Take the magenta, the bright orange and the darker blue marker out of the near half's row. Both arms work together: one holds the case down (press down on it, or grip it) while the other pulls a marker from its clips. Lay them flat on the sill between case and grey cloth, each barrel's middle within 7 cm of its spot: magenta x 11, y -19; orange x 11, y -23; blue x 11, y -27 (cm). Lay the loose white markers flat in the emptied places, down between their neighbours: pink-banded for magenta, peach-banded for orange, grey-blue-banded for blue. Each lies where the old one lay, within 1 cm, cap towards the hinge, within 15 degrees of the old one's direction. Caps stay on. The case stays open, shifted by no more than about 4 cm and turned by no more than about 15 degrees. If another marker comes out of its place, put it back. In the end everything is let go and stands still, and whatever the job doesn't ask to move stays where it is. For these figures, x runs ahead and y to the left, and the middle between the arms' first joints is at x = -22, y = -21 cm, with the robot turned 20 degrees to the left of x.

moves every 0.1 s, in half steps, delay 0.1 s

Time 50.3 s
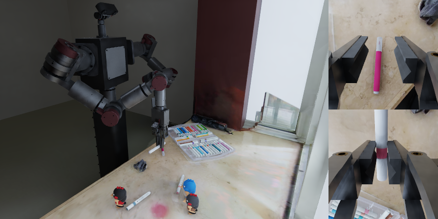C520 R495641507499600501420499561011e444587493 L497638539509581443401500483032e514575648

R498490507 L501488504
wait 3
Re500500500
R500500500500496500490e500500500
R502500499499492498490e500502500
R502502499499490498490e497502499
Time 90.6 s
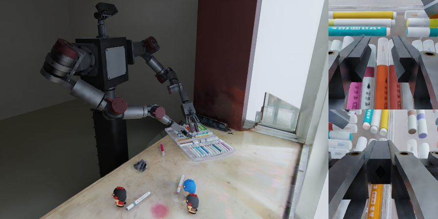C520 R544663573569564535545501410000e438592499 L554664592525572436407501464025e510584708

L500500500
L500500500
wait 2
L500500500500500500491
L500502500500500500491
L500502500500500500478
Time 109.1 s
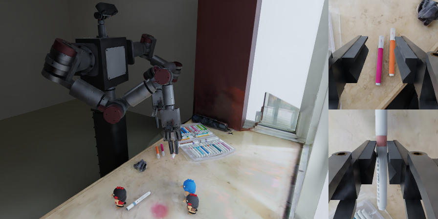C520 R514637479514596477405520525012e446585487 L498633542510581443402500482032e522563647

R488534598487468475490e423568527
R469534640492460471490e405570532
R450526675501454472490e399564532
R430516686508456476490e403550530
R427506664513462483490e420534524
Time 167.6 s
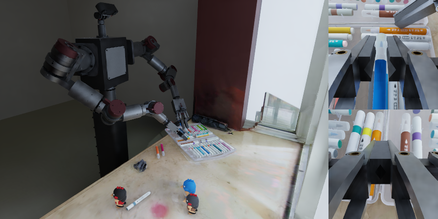C520 R536664567562571532546500411000e439594489 L537654585525571435407499463013e515580707

R499506496
R496506495
R496506495
R496506495
R496506495
R496472495
R497436497
R490424472500500500528
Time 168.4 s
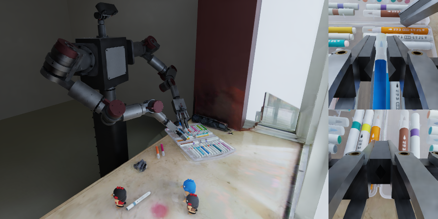C520 R533660565561573531546499411000e439594486 L537654585525571435407499463013e515580707

R482422449499500498528
R478430433499502498521
R475432437
R475430437
R477428436
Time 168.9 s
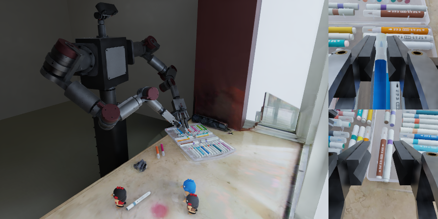C520 R527639552562572531546499411026e439594475 L537654585525571435407499463013e515580707

R488460460
R500492487
hold
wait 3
R500500494501502502500e502498499
R505506479502510506500e501498497
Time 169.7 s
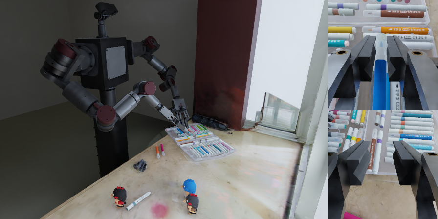C520 R526634546562573530545499411026e439593469 L537654585525571435407499463013e515580707

R511510458505520509500e499500496
R514516438508530512500e494502494
R515522418512540515500e493502492
R511528400513548519500e490504489
R506532385514554521500e490504489
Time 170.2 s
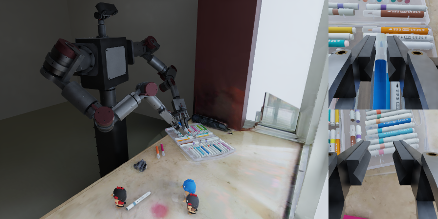C520 R529638528560578518514512402026e438593467 L537654585525571435407499463013e515580707

R500536375516560522500e488504485
R488540364516568522500e488504483
R477540357516574522500e488504483
R464542356516576522500e485502482
R451542356516578522500e484502480
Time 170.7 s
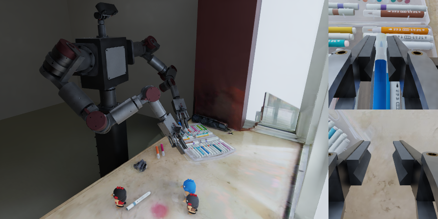C520 R525649492547588496447524419026e434594463 L537654585525571435407499463013e515580707

R438540361516580522500e484502480
R428538369516582520500e484502480
R418536376513582519500e484502480
R411530387509580518500e484500480
R409526401509576518500e487500481
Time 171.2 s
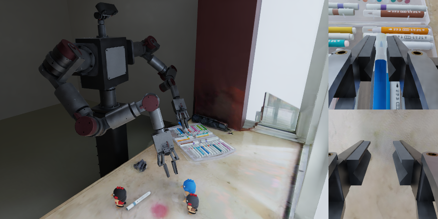C520 R506658458520596482403518485026e430594458 L537654585525571435407499463013e515580707

R410522413508572516500e487500481
R410516426505568515500e485500482
R415512439503562514500e488498483
R426508452500554513500e489498487
R435506461500544511500e492498488
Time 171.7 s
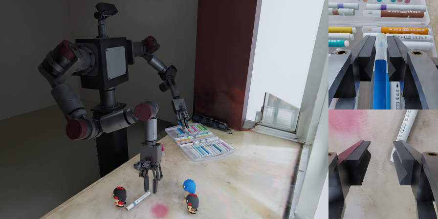C520 R483662440495598482411504546026e427594454 L537654585525571435407499463013e515580707

R448504472501536508500e492498490
R461502480500526506500e495498493
R477500489499516504500e499498496
R492500496e499500498
hold
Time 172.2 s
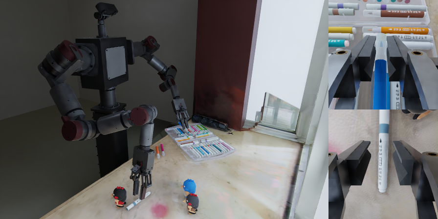C520 R475663436487598484423500564026e426594453 L537654585525571435407499463013e516579707

hold
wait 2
L500464500
L500430500
L487418475
L470416451
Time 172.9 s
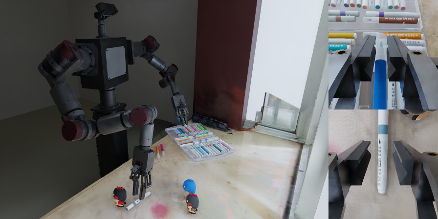C520 R475663436486598484423500564026e426594452 L536644585526573436407500462013e519577704

L461414438
L460412436
L475446460
L492482484
hold
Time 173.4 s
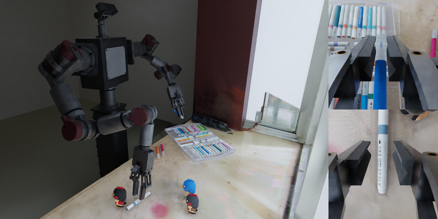C520 R475663436486598484423500564026e426594452 L529627573525571435407500464013e524575692

hold
hold
L498504494e499502496
L491516482501502502490e497506484
L481532464499502504490e495512468
L470544445500504506490e491516452
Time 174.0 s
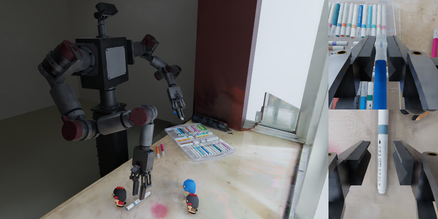C520 R475663436486598484423500564026e426594452 L528631571525572435407499463013e523576689

L461554431502506506490e485520435
L448560421500508506490e480520425
L439564411499510504490e475518418
L435562406501510504490e468516410
L430558404501510502490e460514406
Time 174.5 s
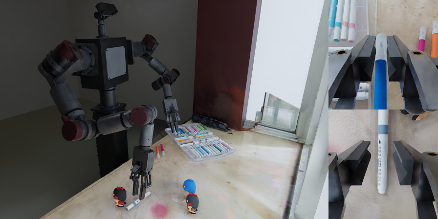C520 R475663436486598484423500564026e426594452 L517648552517574435405495468013e518581672

L423550404498512501490e455508408
L424540406499514498490e451504411
L428530411497512497490e446500415
L430518417496512495490e445496424
L437510425495512493490e448492431
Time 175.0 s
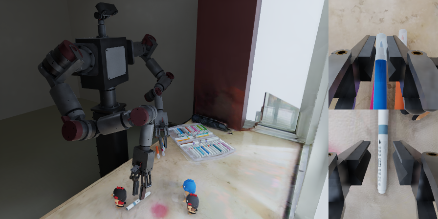C520 R475663436486598484423500564026e426594452 L499660529512574433403496478013e507583649

L444500433494510494490e452490443
L455496446496508495490e459492455
L466494459497506497490e467492467
L479494476e481496481
L490496491e494498494
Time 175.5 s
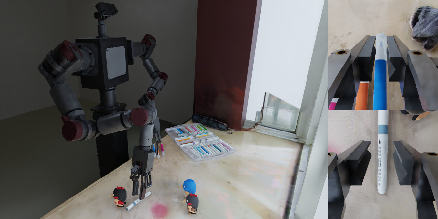C520 R475663436486598484423500564026e426594452 L489661515510571430401499485013e496581637

L497498497
hold
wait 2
R497502499 L500502500
R497504497 L500504500
R497504497 L498506501
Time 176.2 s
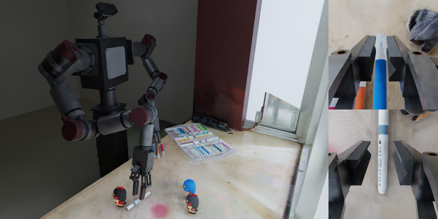C520 R475663435487598484423500564026e426594452 L488661514510571430401500485013e496581636

R497504499 L498506501
R497504499 L500504500
R497504499 L500504500
R497504497502502499500 L498504501
Le508490493
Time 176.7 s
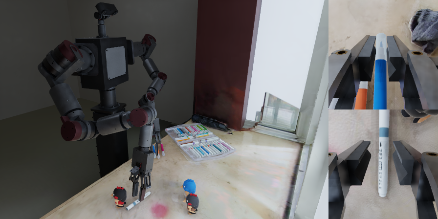C520 R474664435487598484424500564026e425594452 L489661513511570430401500485013e495581636

R497502499 L500504500e508488493
R497504499 L504502499
R497504499 L503504501
R497504499 L500506500
R497504497 L500506500
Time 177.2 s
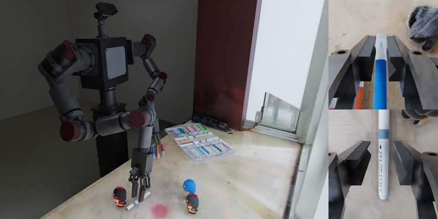C520 R474665434487598484424500565026e425594452 L488662514510570430401500485013e496580635

R497504497 L500504500
R497504497 L500504500
hold
R498502501 L498504501e506492494
R500504500 L498504501e506490494
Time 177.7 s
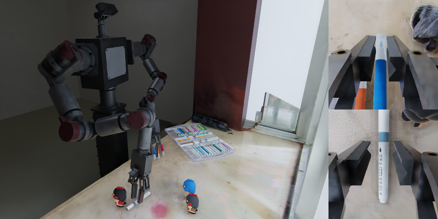C520 R473665433487598484424500565026e424594451 L488664514510571430401500485013e495580635

R499504498500502500500 L502502499
R497504499 L504504501
R497504499 L502506499
R497506499 L500506500
R497506499 L498504501
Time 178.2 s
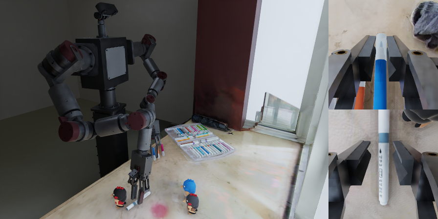C520 R473666433487598484424500565026e423595451 L488665513510570430401500485013e495579634

R498504501 L498504501
R500504500 L498504501
R500506500 L500504500
R500506500 L500506500
R498506501 L498506501
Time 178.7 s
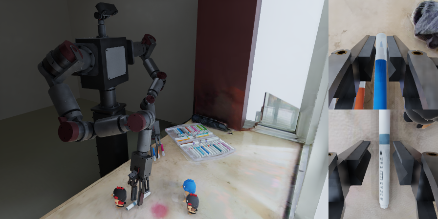C520 R473667433487598484425500566026e423595452 L489665513511570430401500485013e495579634

R498504501 L498504501e504492494
R500504500 L500504500e504492494
R500500500 L500500500
R500500500 L500500500
hold
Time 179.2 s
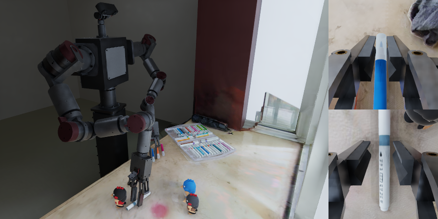C520 R473668432487598484425500566026e423595452 L487667514510570430401499485013e495579634

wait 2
R500502500
R500504500
R500504500
R500504500
R500504500
R498504501
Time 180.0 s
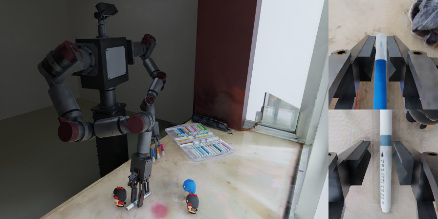C520 R473669432487598484425500566026e423595452 L487667514510571430401499485013e495579634

R498506501
R500504500
hold
hold
R500498500
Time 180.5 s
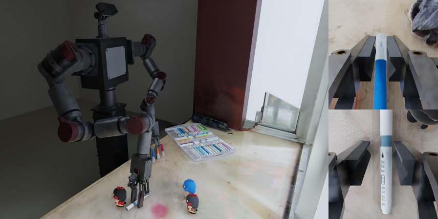C520 R473669432487598485425500566027e423595452 L487667514510571430401499485013e495579634

R500496500
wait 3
L500500500500500500514
L500500500500500500513
L500500500500500500510
hold
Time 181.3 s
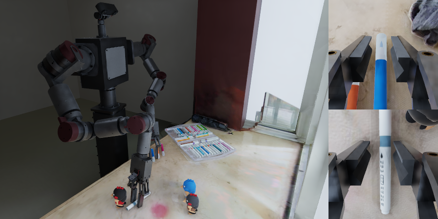C520 R473669432487598485425500566027e423595452 L487667514510571430401499485024e495579634

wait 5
L500488500
L500476500
L510454528504500501509
L523434558509498501509
L537428568511496500505
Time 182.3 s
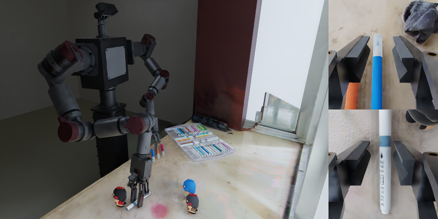C520 R473669432487598485425500566027e423595452 L487658520509573432401499486032e504574636

L535428568511496500500
L534426566511496500500
L532428565511498500500
L532426565511498500500
L532426565511496500500
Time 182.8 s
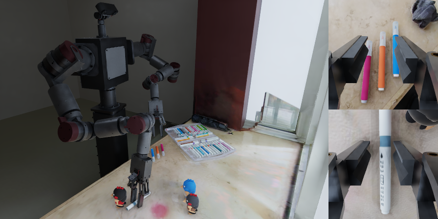C520 R473669432487598485425500566027e423595452 L493641537509580440401499484032e519563643

L519456536506498500500
L511488507
hold
hold
hold
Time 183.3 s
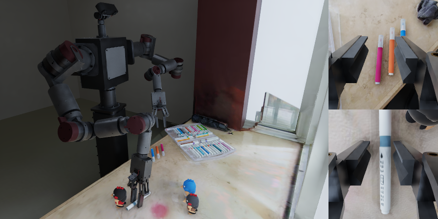C520 R473669432487598485425500566027e423595452 L497633542510581443402500482032e525556645

hold
R500500500500500500472
R500498500500500500472
R502494499500502500484
R500496500500500500489
R500498500500500500489
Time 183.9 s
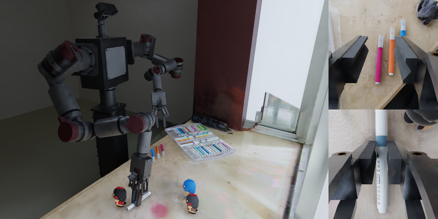C520 R472669432486598485425500566012e423595452 L497633542510581443402500482032e525556645

R498500501500500500489
hold
hold
R499466498
R499430498
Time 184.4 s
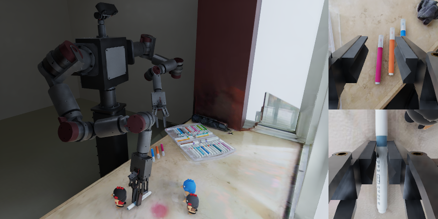C520 R472667433486598485425500566012e424594452 L497633542510581443402500482032e525556645

R526418518
R549420538
R561420546
R559418547
R537450527
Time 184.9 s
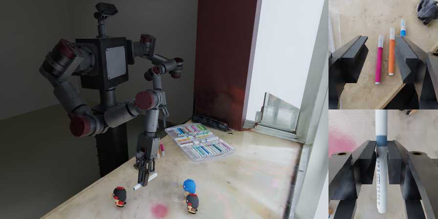C520 R480647440486598485425499566012e435588453 L497633542510581443402500482032e525556645

R515484507
hold
hold
R505506509496496499490e499506509
R522522539487480494490e495520534
R545536584481460488490e489536563
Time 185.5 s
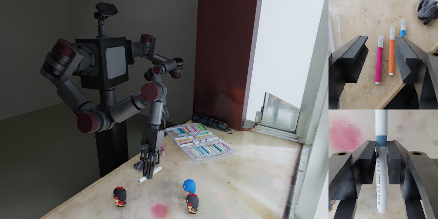C520 R486644445490597479421505561012e439588460 L497633542510581443402500482032e525556645

R560540640478446480490e481544590
R567532699481434471490e472548606
R557516749488424466490e461544611
R534492781499426462490e456534609
R508472779508434463490e455524595
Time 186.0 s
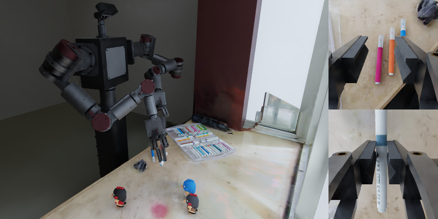C520 R501650490529591470406533511012e433597479 L497633542510581443402500482032e525556645

R485462732511446471490e461514575
R482470646508468482490e474508545
R489488559504488494490e490502519
R498498511
hold
